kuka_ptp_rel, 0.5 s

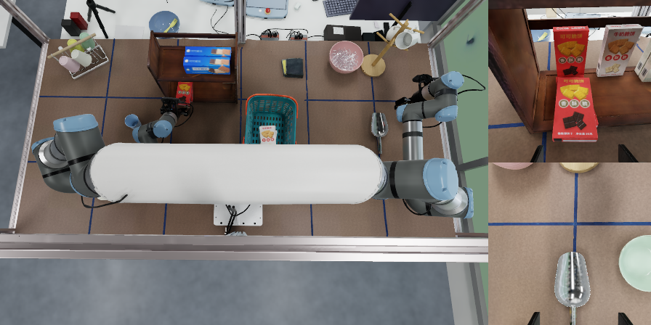R joints 96 -95 96 -95 141 -8, 445 -833 237, 2 13 -99, 0 -99 -13, 87. L joints -27 -94 -109 -128 -67 -65, 498 328 134, 70 -7 -71, -9 -100 0, 87. Camera -152 -17 1611, 22 -1 -98, 0 -100 1

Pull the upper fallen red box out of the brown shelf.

L: PTP_REL {A1 -4.73, A2 -7.05, A3 11.92, A4 -6.00, A5 -4.30, A6 2.85}
